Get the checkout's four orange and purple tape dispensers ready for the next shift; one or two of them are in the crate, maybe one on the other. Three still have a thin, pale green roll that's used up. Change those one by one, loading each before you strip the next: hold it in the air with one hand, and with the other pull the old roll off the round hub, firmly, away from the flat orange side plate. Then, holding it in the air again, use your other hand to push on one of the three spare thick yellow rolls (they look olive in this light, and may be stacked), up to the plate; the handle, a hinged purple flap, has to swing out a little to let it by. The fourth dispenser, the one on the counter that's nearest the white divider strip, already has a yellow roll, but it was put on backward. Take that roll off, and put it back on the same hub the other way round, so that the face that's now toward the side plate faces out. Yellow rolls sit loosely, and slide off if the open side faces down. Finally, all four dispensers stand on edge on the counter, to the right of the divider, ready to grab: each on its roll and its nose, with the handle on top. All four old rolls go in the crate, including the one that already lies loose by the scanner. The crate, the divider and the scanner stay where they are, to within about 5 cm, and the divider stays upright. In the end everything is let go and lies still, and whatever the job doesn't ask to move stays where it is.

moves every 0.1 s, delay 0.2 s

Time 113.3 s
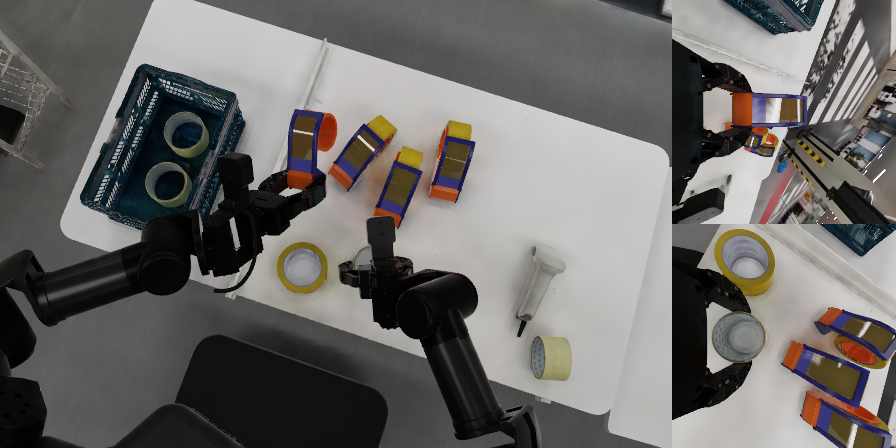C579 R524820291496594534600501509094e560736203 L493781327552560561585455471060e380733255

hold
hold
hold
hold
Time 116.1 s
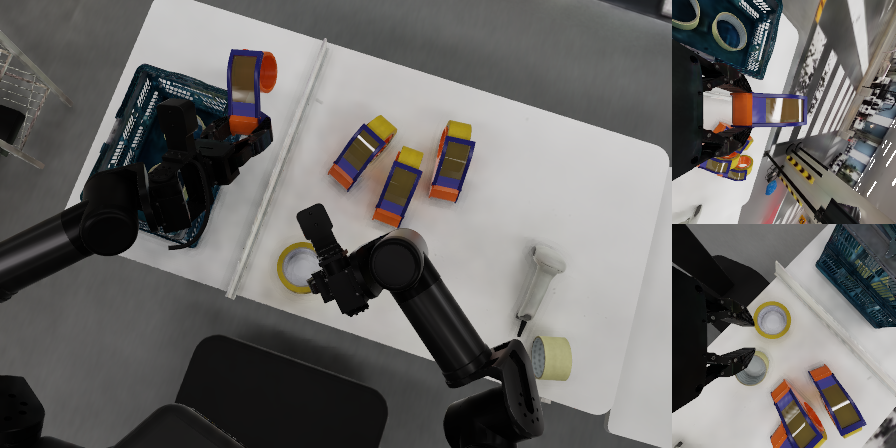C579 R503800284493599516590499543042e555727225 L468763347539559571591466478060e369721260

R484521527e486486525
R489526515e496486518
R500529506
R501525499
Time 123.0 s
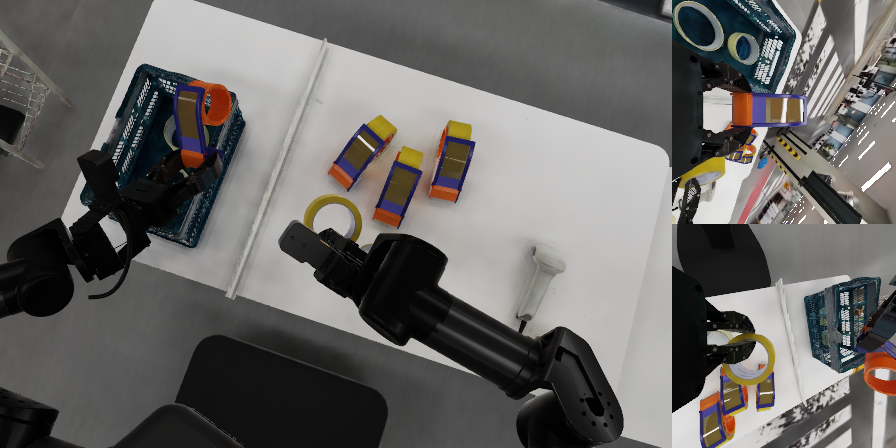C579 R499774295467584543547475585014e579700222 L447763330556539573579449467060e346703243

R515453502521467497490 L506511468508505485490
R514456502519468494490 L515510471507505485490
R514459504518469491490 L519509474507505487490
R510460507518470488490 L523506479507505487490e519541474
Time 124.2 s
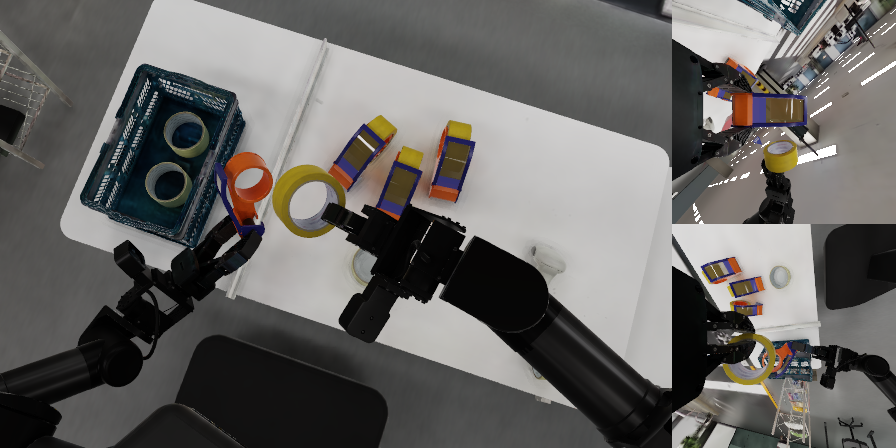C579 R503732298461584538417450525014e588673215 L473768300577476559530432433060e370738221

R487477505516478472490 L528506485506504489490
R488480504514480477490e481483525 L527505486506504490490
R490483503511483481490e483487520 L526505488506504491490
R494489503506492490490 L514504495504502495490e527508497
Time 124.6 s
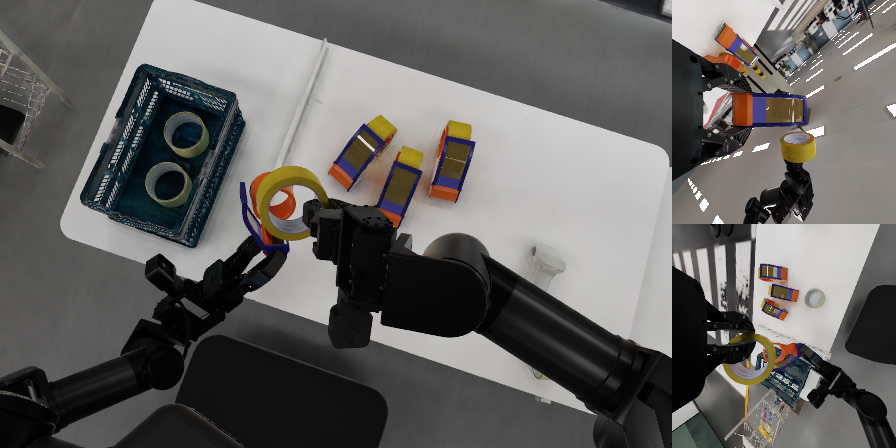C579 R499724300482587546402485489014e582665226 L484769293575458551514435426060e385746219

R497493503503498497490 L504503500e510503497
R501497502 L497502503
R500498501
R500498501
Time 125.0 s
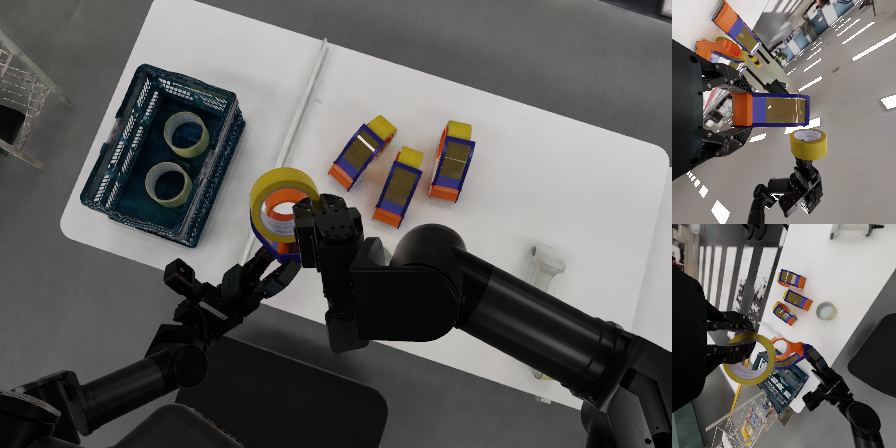C579 R497722300486586549402495481014e578663230 L488770292574453548509436423060e394749219

R500498501
R500498501
hold
hold
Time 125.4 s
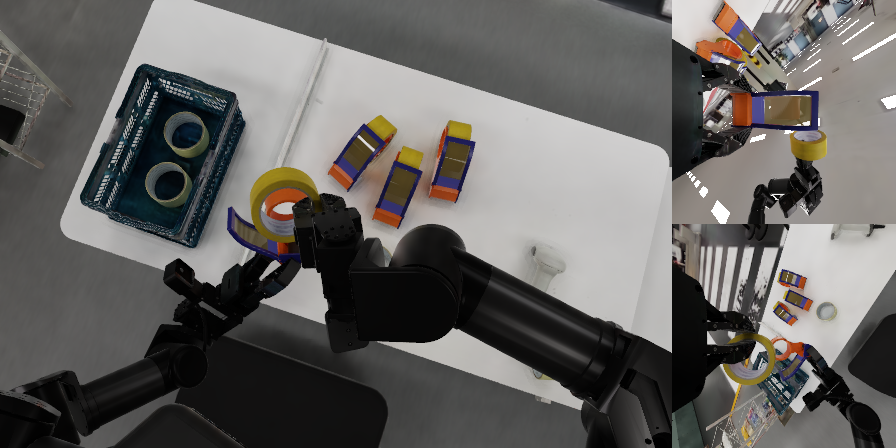C579 R497722300486585550402495481014e579663230 L488770292574453548510437423060e394749219

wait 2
R502513496496499501490
R503527492493498501490
R504539489490497502490
R504542487490497502490
R504534494492498501490
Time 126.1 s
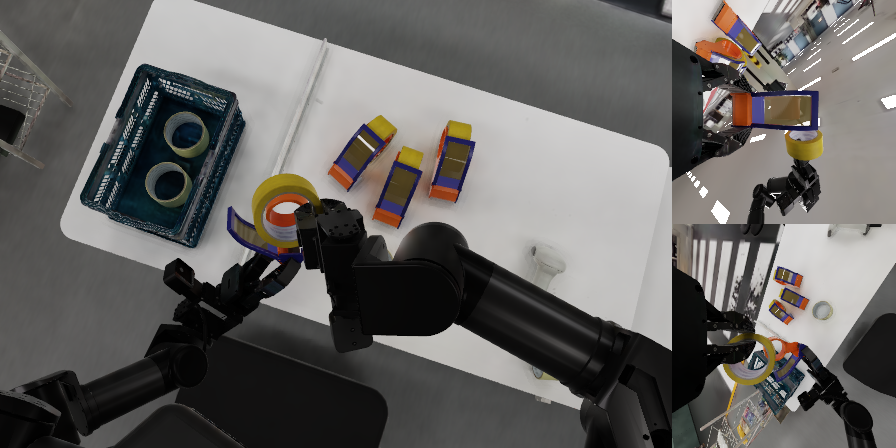C579 R497729298483589543403492478014e579665230 L488770292574453548510437423060e394749219

R501525500495499501490
R498515505e496513506
R498512504e496511506
R497508505
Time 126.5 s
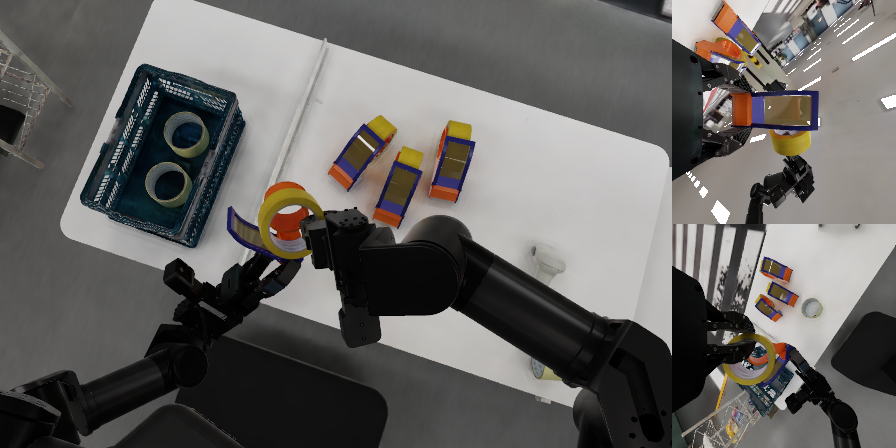C579 R498740297481591537403489477014e578670231 L488770292574453548510437423060e394749219

R497507505
R497508503
R498509501
R497508498501500500490
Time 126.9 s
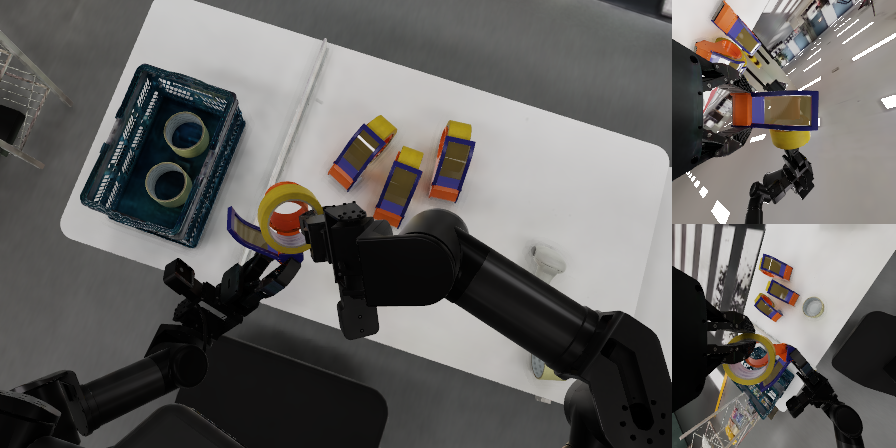C579 R498742300481591537403489477014e577672233 L488770292574453548510437423060e394749219

R496508496502501500490
R497508494503501499490
R498507494505502499490
R498506494507502499490
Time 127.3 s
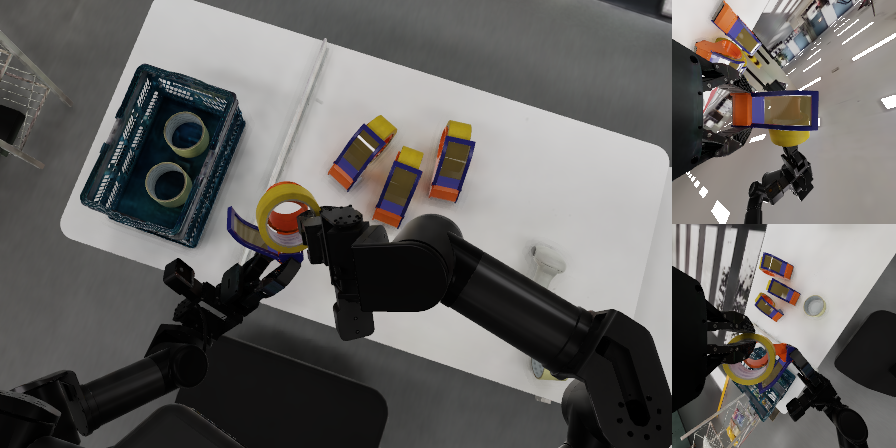C579 R497744300483589542403491479014e578674232 L488770292574453548510437423060e394749219

R497506493507502499490
R497506493507502499490
R497506494508503499490
R497507495508503499490
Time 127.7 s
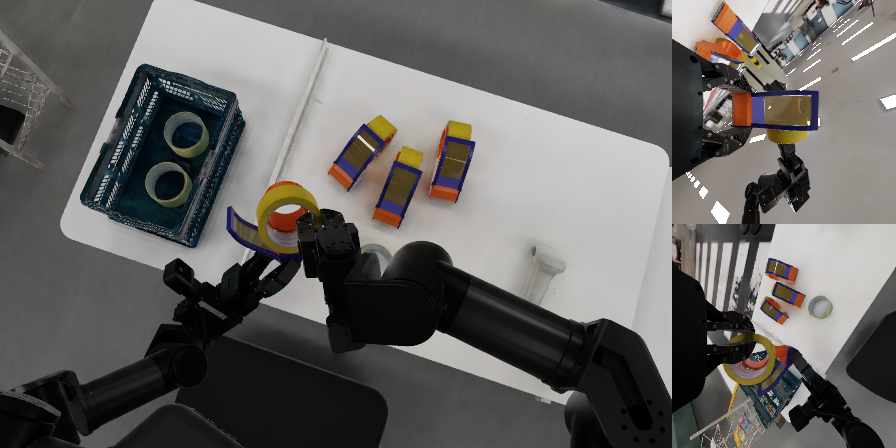C579 R497745299486583553402496482014e580678230 L488770292574453548510437423060e394749219

R497507496507502499490
R498508500506502500490
R498509503505502500490e499517498
R499507502e499513499
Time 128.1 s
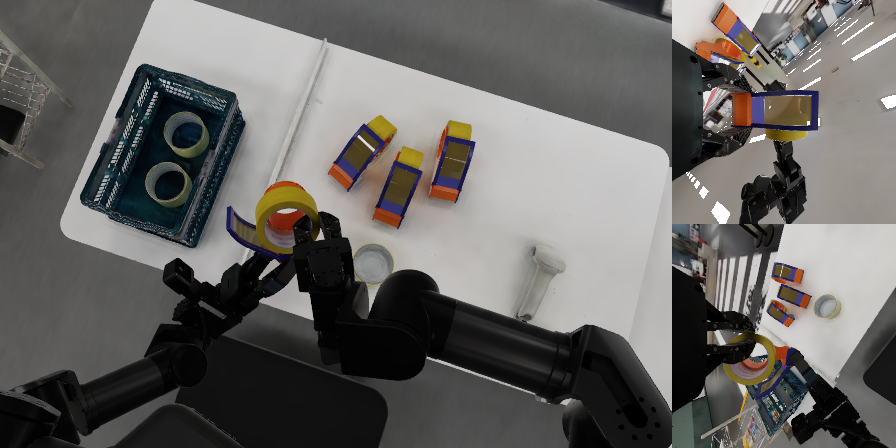C579 R496746299489578562401498484014e580682228 L488770292574453548510437423060e394749219

R498503499
R499501499
R499502499
R499502499
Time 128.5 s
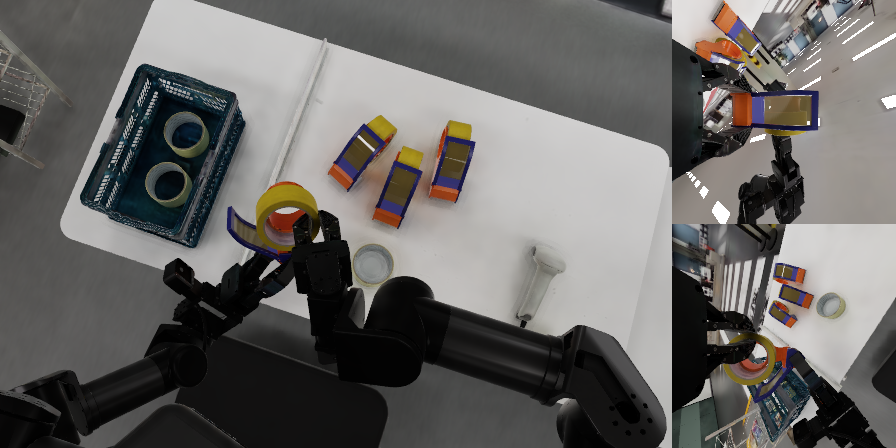C579 R496748300490576564401499486014e580685228 L488770292574453548510437423060e394749219

R499502499
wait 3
R499503503
R499504507
R500503506500500500529
R500501502500500500529
R500500500500500500524
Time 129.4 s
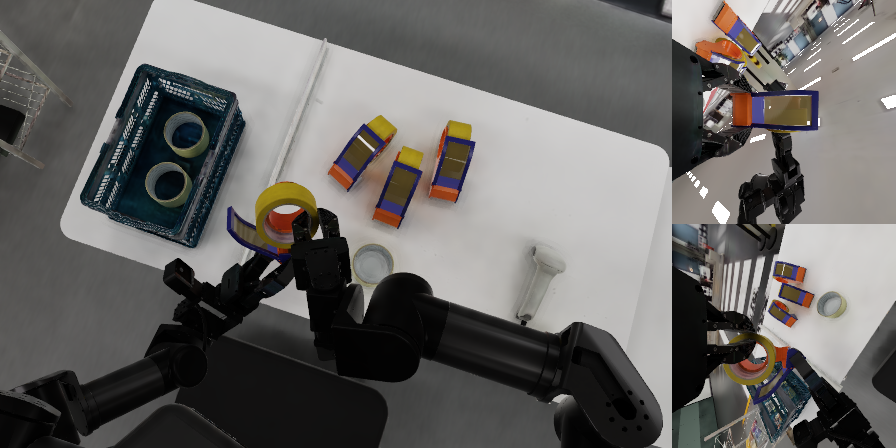C579 R495749301490576564401499486016e580686229 L488770292574453548510437423060e394749219

R500500500500500500510
hold
hold
hold
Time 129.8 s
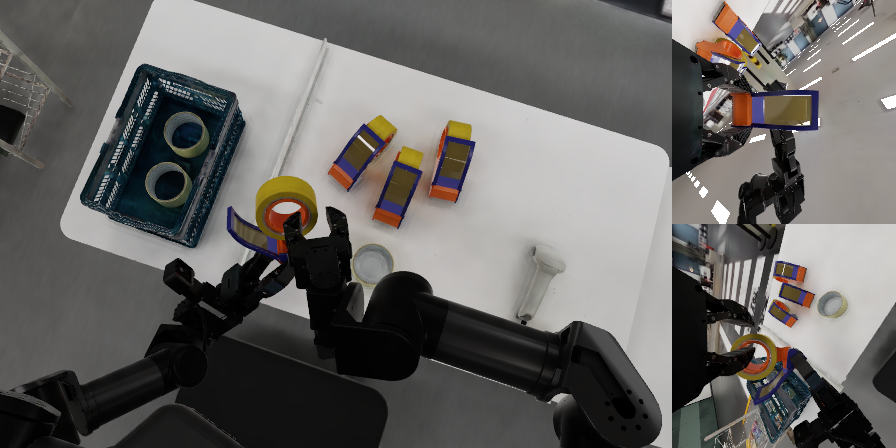C579 R495749302490576564401499486041e580686228 L488770292574453548510436423060e394749219

hold
R500494492501500500505
R501487484501500500505
R489491488506501501522
R477498497512501501520
R471510497510500501530
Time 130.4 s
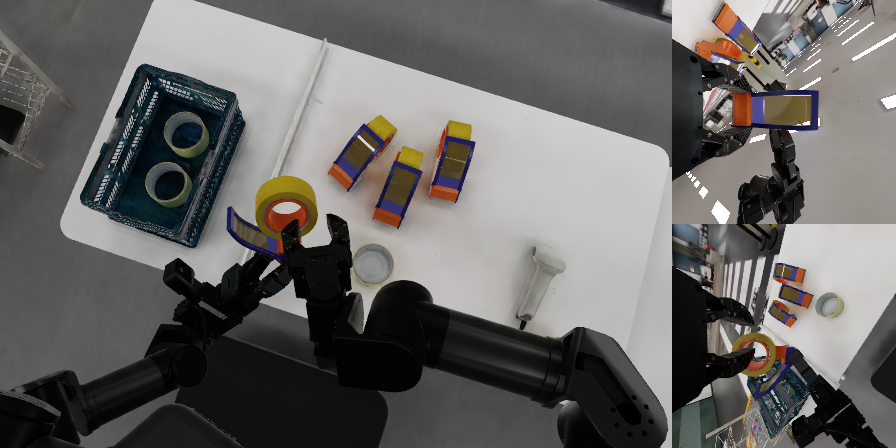C579 R493745299491571570401500487053e579689229 L488770292574453548510437423060e394749219

R475514500508500501521
R486513506504500501514e489521504
R495514508500500500506e494514501
R500509511
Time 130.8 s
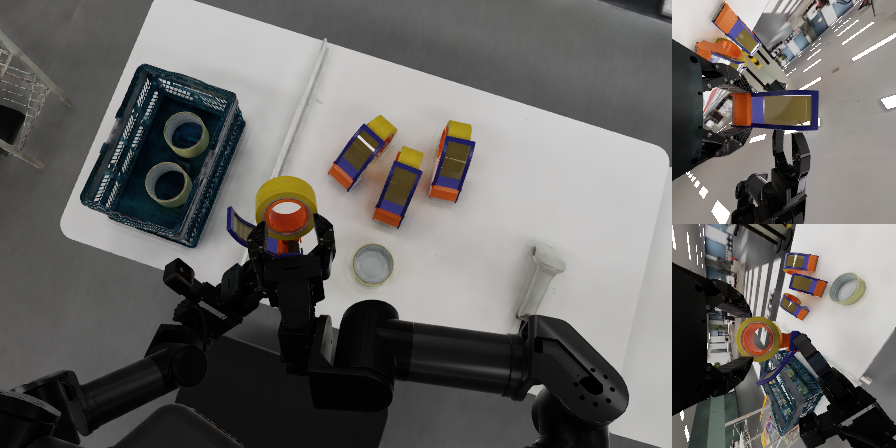C579 R485749300489564576401500486078e575695232 L488770292574453548510437423060e394749219

R499507509
R500507508
R499508507
R500506504
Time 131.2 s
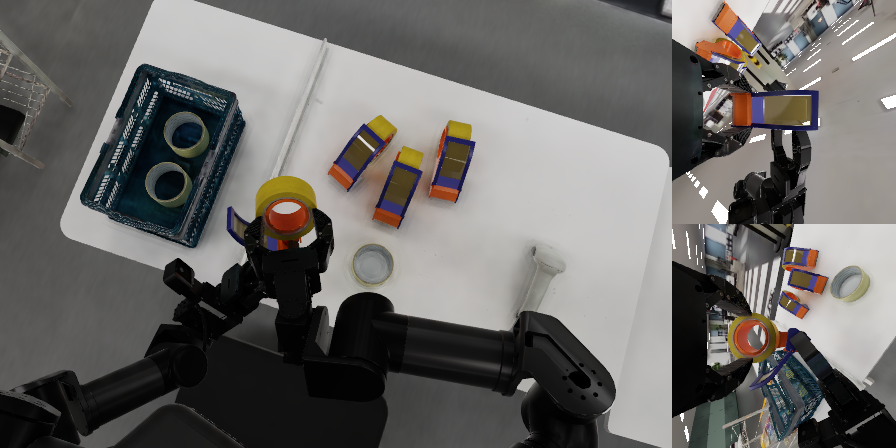C579 R484751304490564576401500487079e573698232 L488770292574453548510437423060e394749219

R500503501
hold
hold
hold
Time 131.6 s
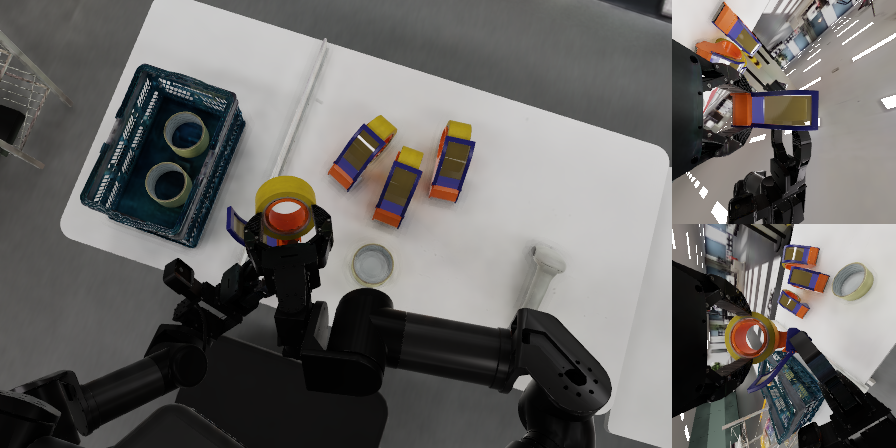C579 R484753305490564577401500487080e573698232 L488770292574453548510437423060e394749219

R502492488
R504482476
R515481471
R527486472
R545508481 L500506501499497506490
R554525490501500499500 L500512502498495511490
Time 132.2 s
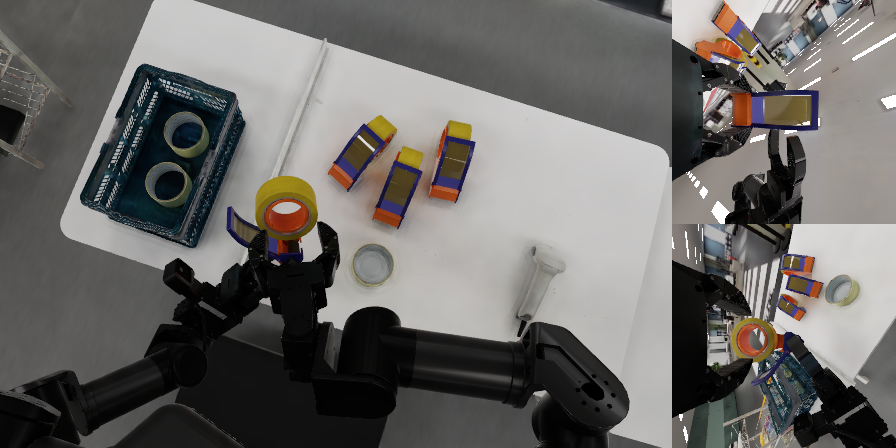C579 R490748294490564576401500487080e579696224 L488770292574453548510437423060e393749218

R562536492500502498500e527501438 L499515500497495513490
R560536492e521500440 L499514500497495513490
R563535492499502498500 L499513500498495513490
R564533492499502498500 L499514501498495513490
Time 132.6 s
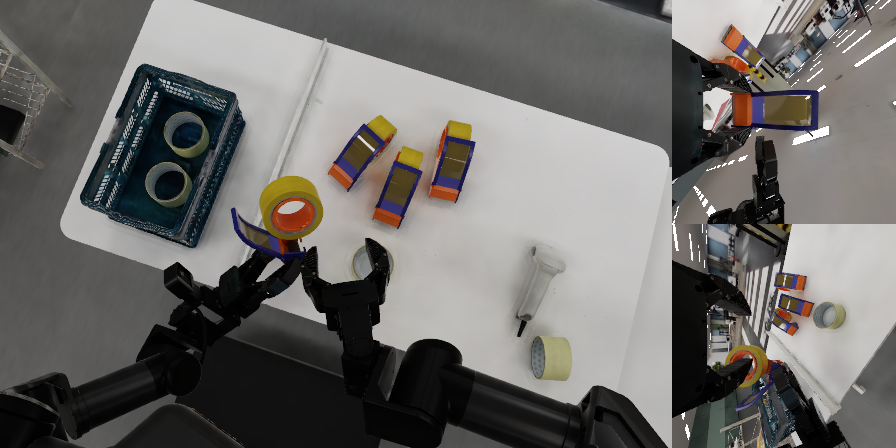C579 R512760291490563577401501486080e590694203 L489776293577468555527438427060e389748218

R563532488498503499500 L499514502498495513490
R565530485498504499500 L500514501498495513490
R564527480497503499500 L500514501498495513490
R564525477496504499500 L499514501498495513490
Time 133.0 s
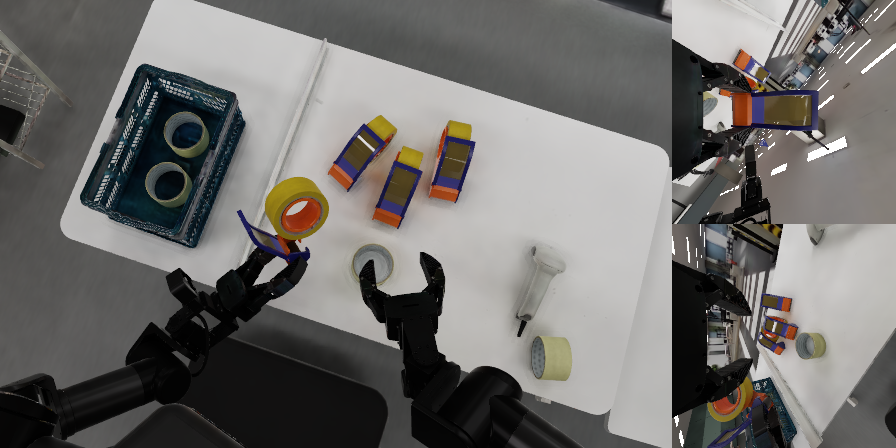C579 R540774285492565575401502488080e594688182 L489782294577487562546444431060e384746217

R564521474495504499500 L499514501498495513490
R563519470494504499500 L499514501497495513490
R563515467493505499500 L500514501497495512490
R560513464492505499500 L499512501498495512490
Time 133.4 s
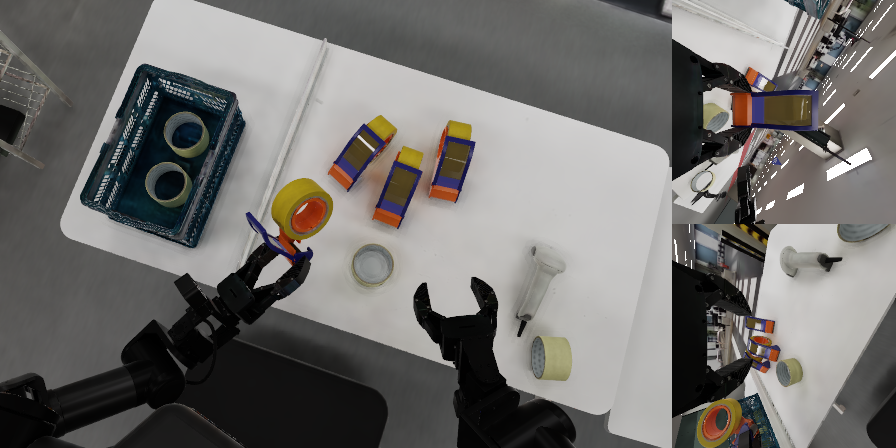C579 R564783273495571570400501492080e593682168 L489788294573503568561452437060e380744217

R559510462492506500500 L500513501498495513490
R559507461492506500500 L499513501498495513490
R559506460491506500500e496479486 L500512501498495513490
R559506461491506500500e497480492 L500512502499495513490
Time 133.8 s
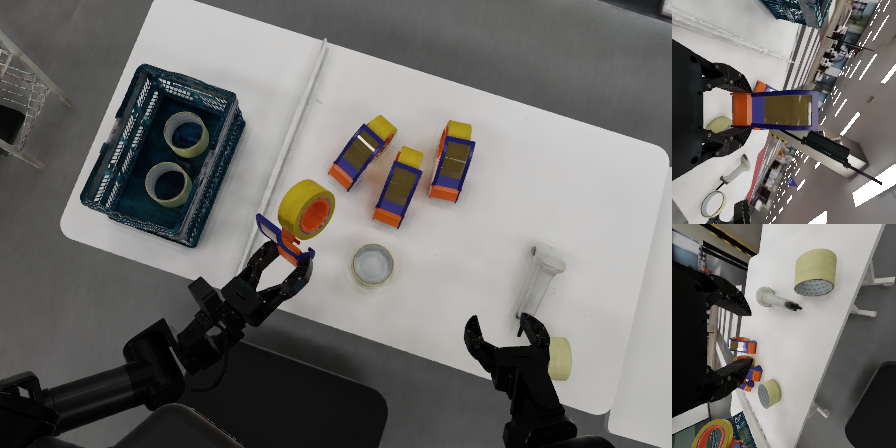C579 R584788259499578562400500498080e592676160 L489793295567517572572461442060e379744218

R554505463492505499500 L500511503499495513490
R550505465492504499500 L500512503498494513490
R534503478495503500500 L501513503498494514490
R523500488498502499500 L501516502498494515490
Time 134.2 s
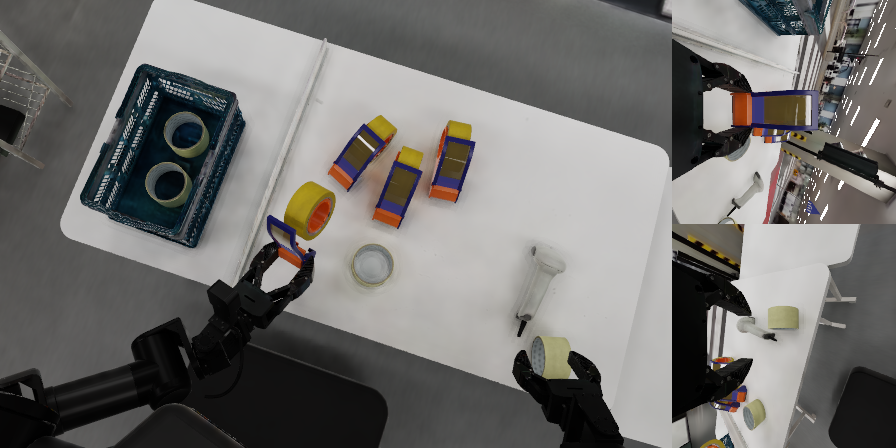C579 R604791243501586551400499504080e590671156 L488799296556531577583476449060e381745218

R509498496 L500524503498493517490
R505498499 L500531504497492519490
R501498502 L499537503498495513490
R501498502 L497538503500498505490
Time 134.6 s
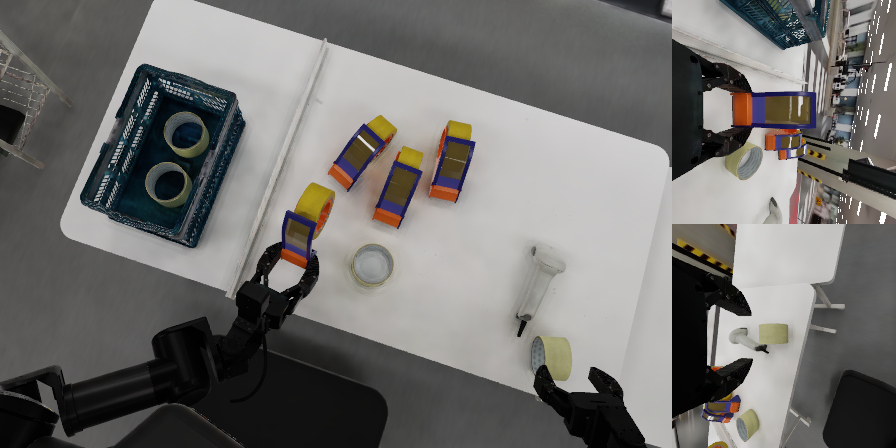C579 R610792239503587549400499506080e590670156 L489811296538546580591497459060e388747219

R501498502 L494534501
R501498502 L495525500
R501498502 L500511501
L501505500
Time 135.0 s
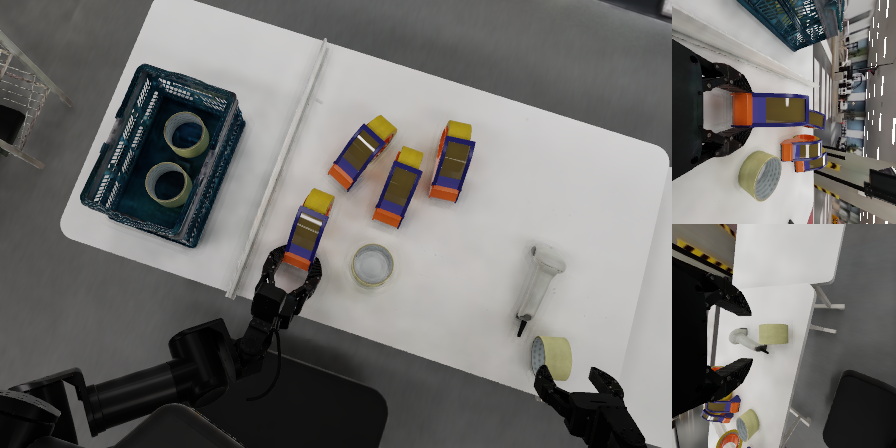C579 R610791239503587550400500506080e590670156 L488821297535547581592499460060e394749219

L500504499
L498504498
L498504498
L498504498
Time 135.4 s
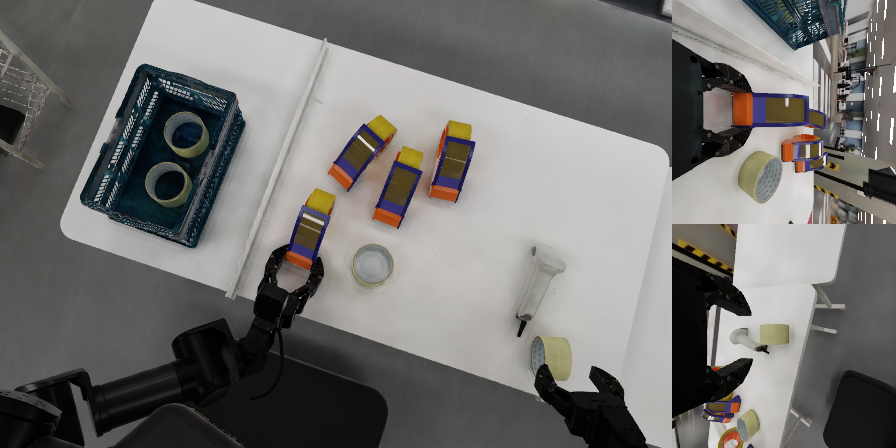C579 R610791240503587550400500506080e590670156 L489822297535547581592499460060e396750219

L498504498
L498504498
L498504499
L498504499
L498503499
L498503499
L498503499
L498503499
L498503499
L498503499
L498503499
L498503499
L498503499
L498502499
L498502499499500501514
L498502499
L498502499500500500519
L499500500500500500513e497499507
L500499500500500500507e497499507
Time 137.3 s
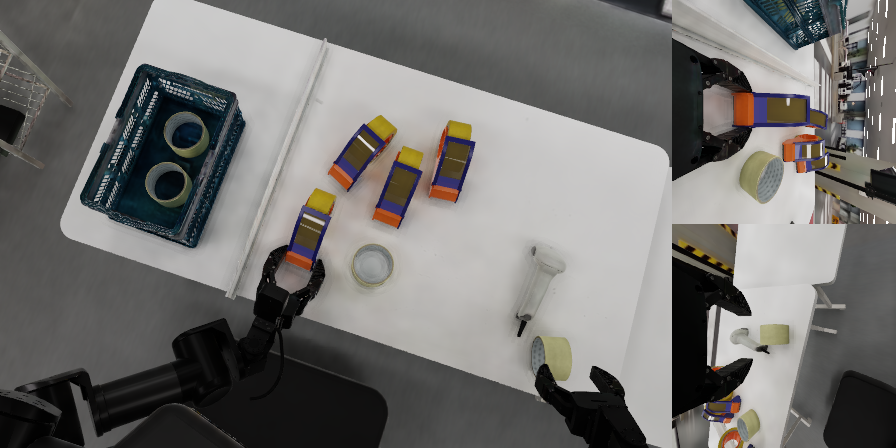C579 R610791240503587550400500506080e590670156 L489822297535547581592500460072e396750219

L501498501
L501498501
L501498501
L501498501
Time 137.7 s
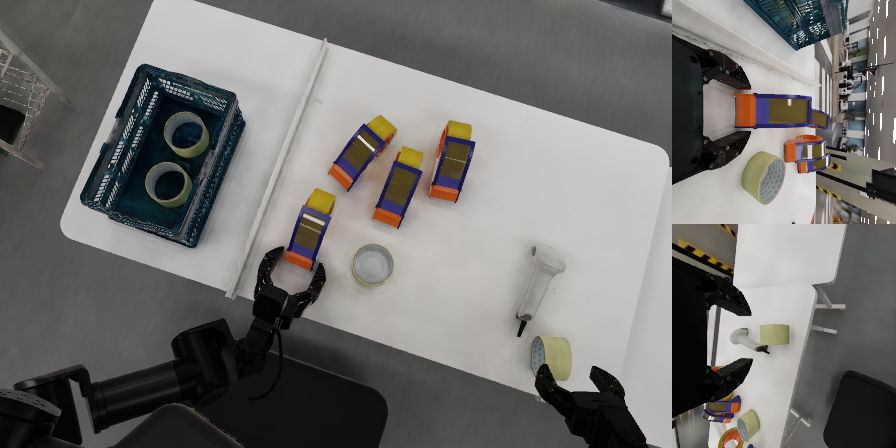C579 R610791240503587550400500506080e590670156 L489822297535548581592500460079e395749220

L501498501
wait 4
L497489493
L494478486
L494465480
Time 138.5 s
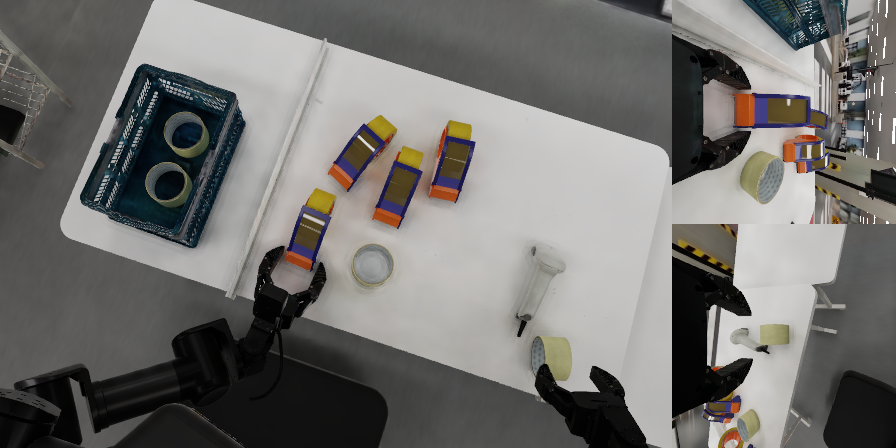C579 R610791240503587550400500506080e590670156 L488821296534547581592500461079e393749220

L495456479
L504454481497504501500
L512458483495508503500
L535474492489518509510
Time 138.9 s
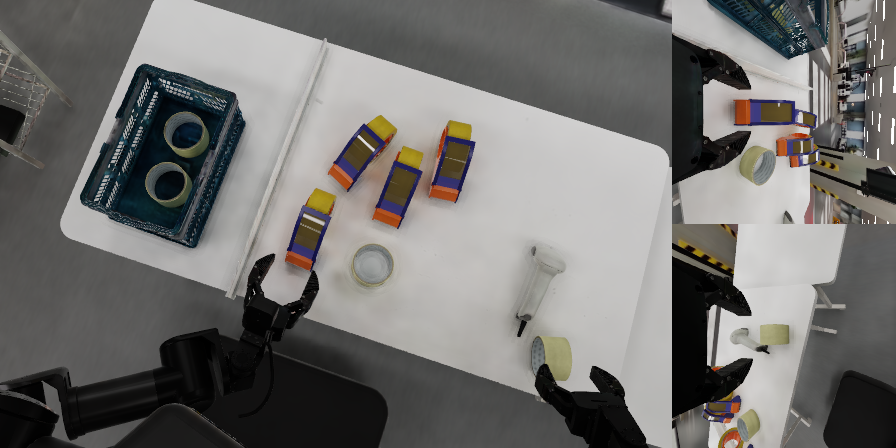C579 R610791240503587550400500506080e590670156 L485806288535550579591501459079e386746222

L553493499483526514510
L561494509484528514514e557507555
L560496511484527515510e573499559
L549500509485522514510
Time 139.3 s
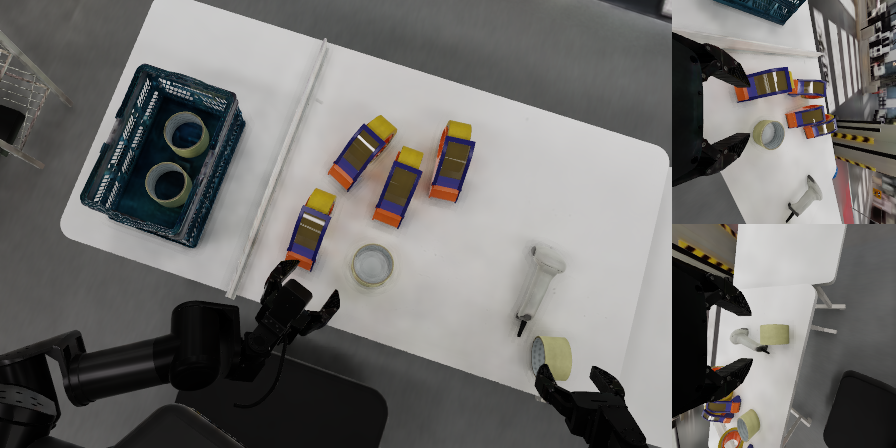C579 R610791240503587550400500506080e590670156 L503803284546573551572503431089e394745235

L540499513489518511507
L519502508494510507500
L505500505499502503500
L499503499
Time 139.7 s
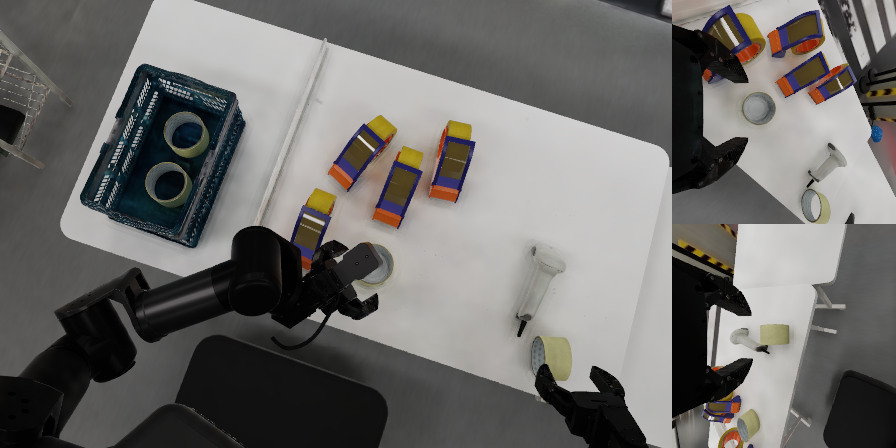C579 R610791240503587550400500506080e590670156 L520802286544586526551500414099e416743252

L501501498e498499503
Le497498503
hold
hold
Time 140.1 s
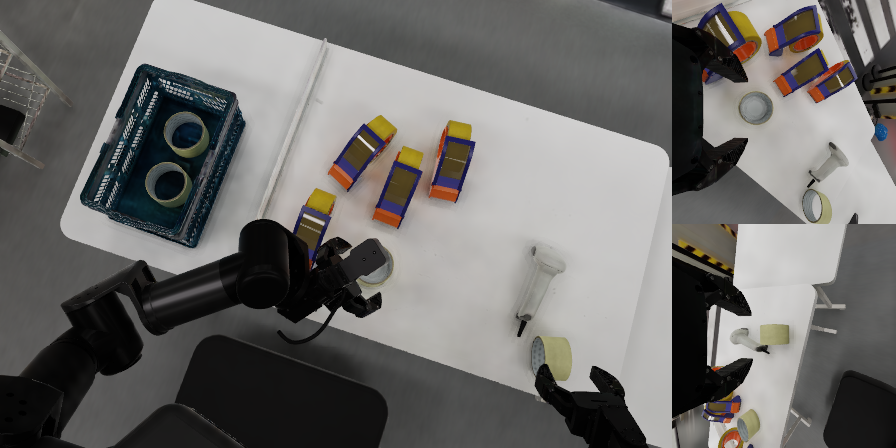C579 R610791240503587550400500506080e590670156 L520803286543587526552500414099e418741254

hold
hold
hold
hold
